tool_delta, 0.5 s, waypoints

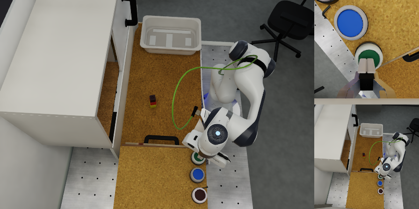R 210 1081 265, 0 100 0, -84 0 54, 0. Camera 1357, 1 90 44, 100 -1 0

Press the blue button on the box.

R566471513500499500500
